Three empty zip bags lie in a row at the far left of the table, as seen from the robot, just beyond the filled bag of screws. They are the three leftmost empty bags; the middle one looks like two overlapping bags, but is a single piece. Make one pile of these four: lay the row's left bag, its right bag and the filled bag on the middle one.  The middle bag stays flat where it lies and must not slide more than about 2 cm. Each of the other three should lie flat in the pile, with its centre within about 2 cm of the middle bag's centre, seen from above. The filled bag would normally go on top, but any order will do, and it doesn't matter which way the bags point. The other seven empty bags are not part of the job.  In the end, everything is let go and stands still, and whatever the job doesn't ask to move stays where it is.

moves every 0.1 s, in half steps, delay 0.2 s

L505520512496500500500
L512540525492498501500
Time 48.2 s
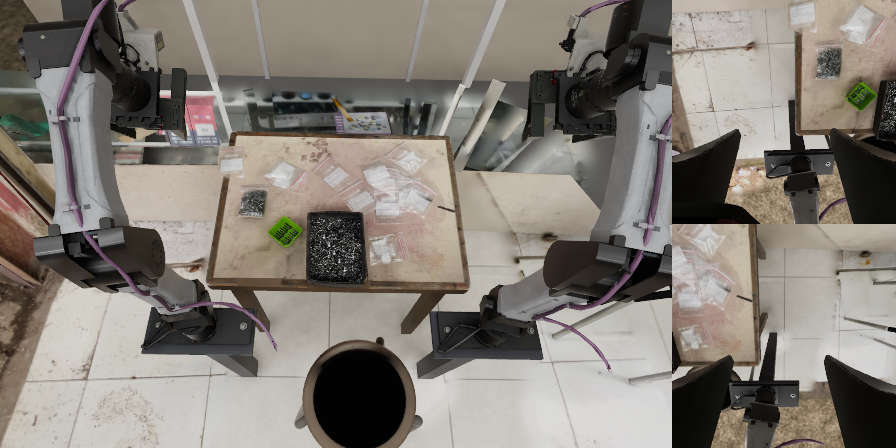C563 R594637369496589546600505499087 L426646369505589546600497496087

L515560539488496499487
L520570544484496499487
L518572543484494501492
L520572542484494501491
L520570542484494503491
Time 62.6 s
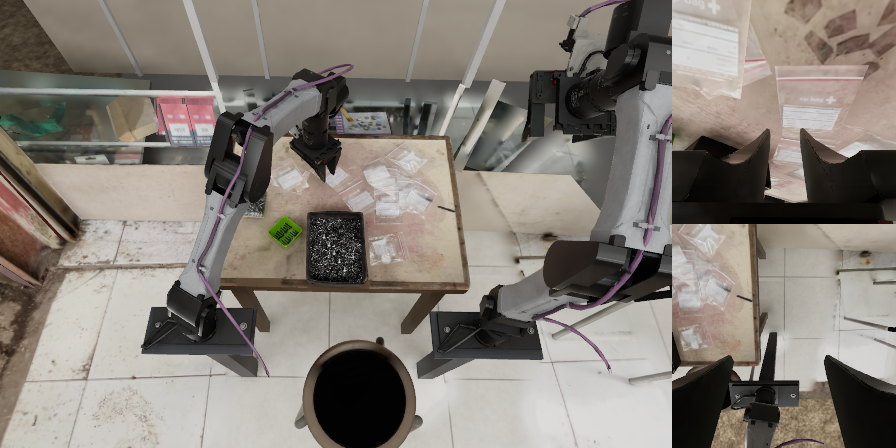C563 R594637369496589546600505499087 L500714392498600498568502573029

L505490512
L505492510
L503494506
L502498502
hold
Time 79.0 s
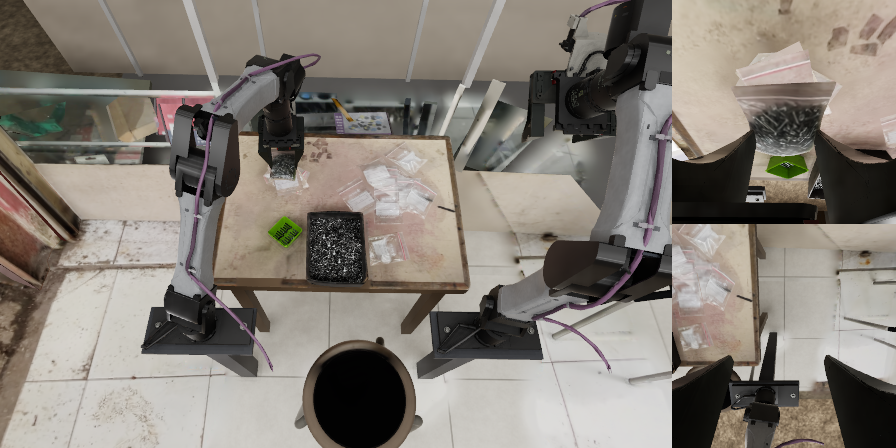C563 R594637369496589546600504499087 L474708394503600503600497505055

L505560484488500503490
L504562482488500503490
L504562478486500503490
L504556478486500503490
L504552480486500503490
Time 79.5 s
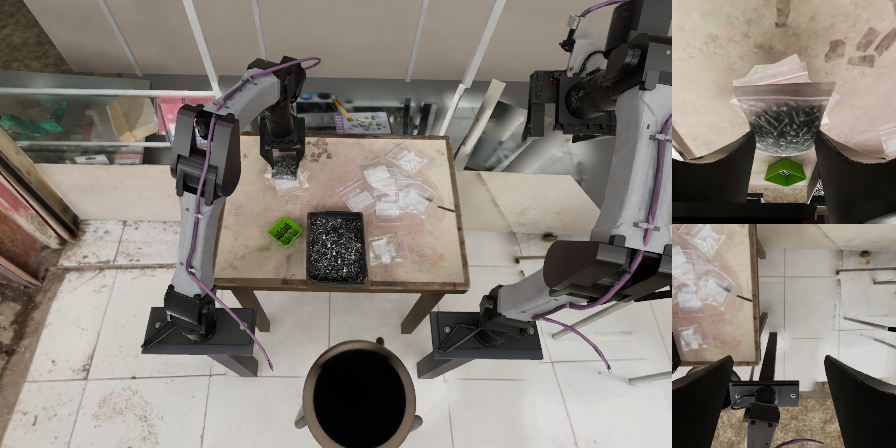C563 R594637369496589546600504499087 L474710396503600504600497506055

L504548480488500503490
L504548480488502503490
L504546480488502503490
L504544480488502503490
L504538482488500503490
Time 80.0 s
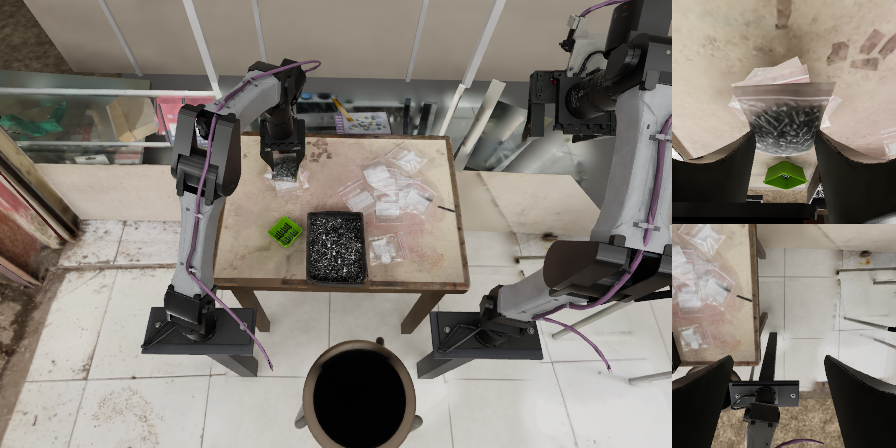C563 R594637369496589546600504499087 L474712395503600504600497506055

L503524488492500503490
L504508496
hold
hold
hold
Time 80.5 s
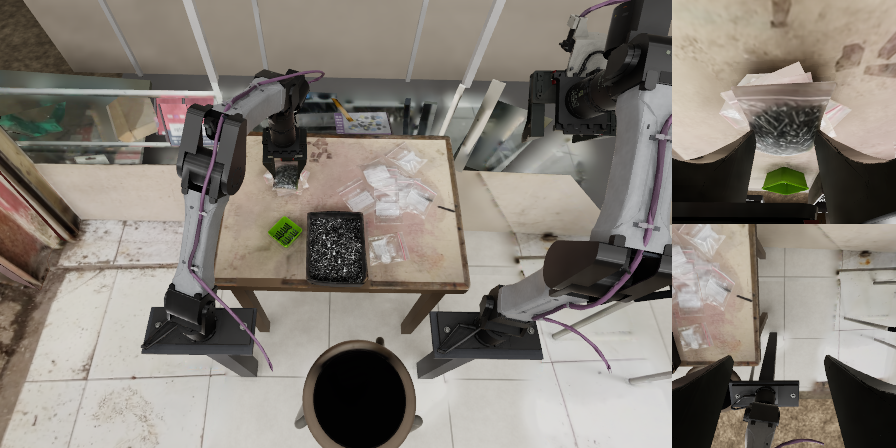C563 R594637369496589546600504499087 L475717393501600499600499505055

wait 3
L500498500500500500520
L500498500500500500520
L500498500500500500518
hold
hold
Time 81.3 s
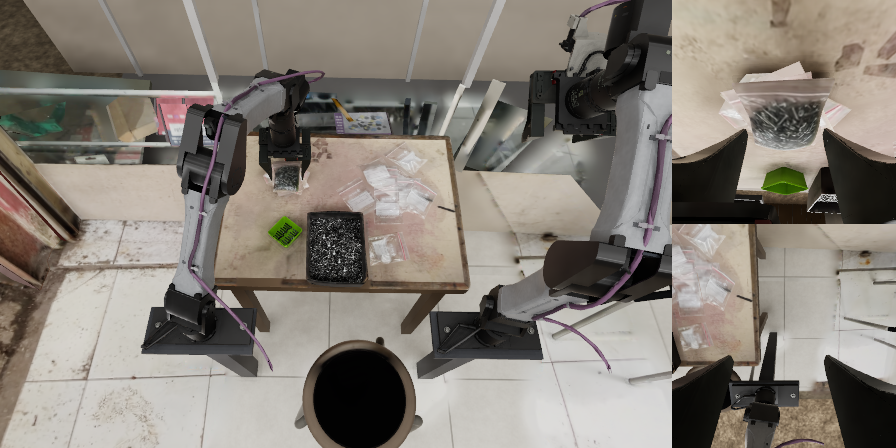C563 R594637369496589546600504499087 L475717393501600499600499506074

hold
hold
L500472502
L500444502
L505402510
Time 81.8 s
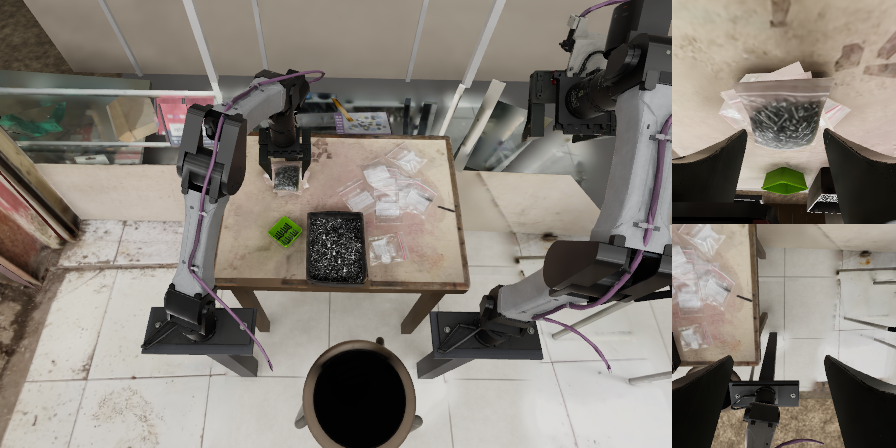C563 R594637369496589546600504499087 L475717392501600498600499506074

L508374517510500495500
L508382521512500495500
L508404519512500495500
L505446516508500495500
L505482512
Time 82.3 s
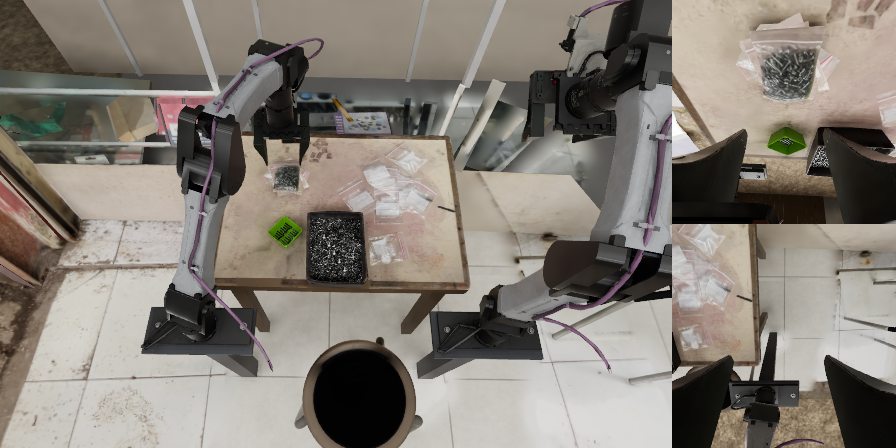C563 R594637369496589546600504499087 L475698392500600496600500506074

L503502508
L500506504
L500504504
L500500504
hold
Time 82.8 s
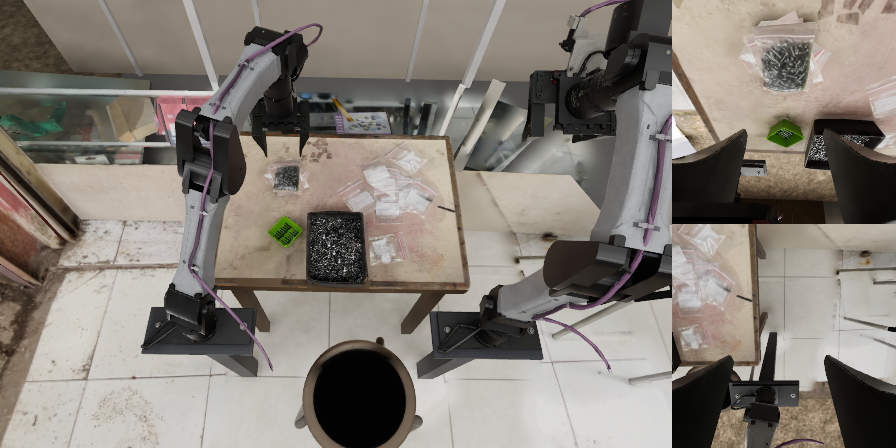C563 R594637369496589546600504499087 L475693393501600499600499506074

hold
hold
hold
hold
hold
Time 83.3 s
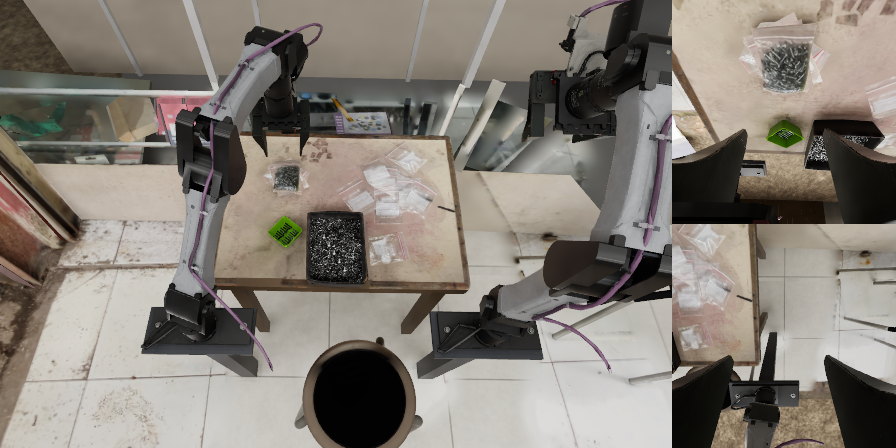C563 R594637369496589546600504499087 L475693393501600499600499506074

hold
hold
hold
hold
hold
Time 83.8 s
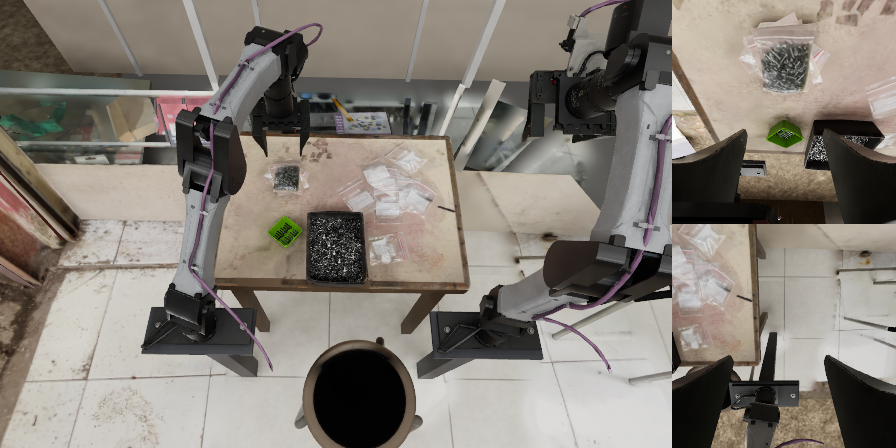C563 R594637369496589546600504499087 L475693393501600499600499506074

hold
hold
hold
hold
hold
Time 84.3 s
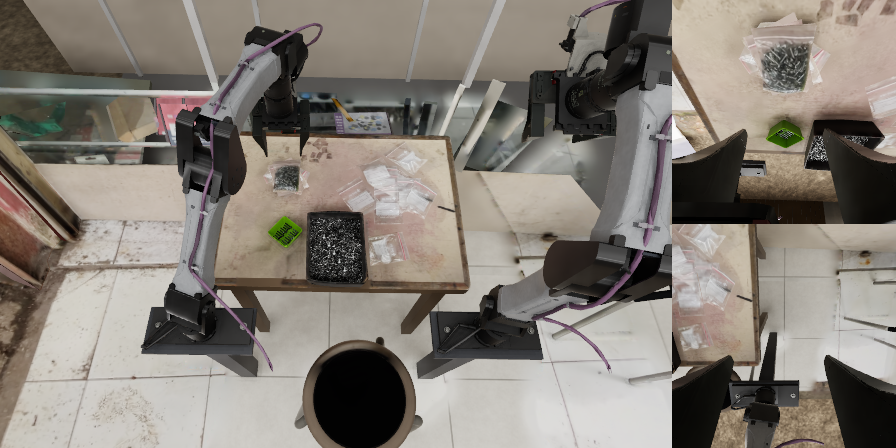C563 R594637369496589546600504499087 L475693393501600499600499506074

done
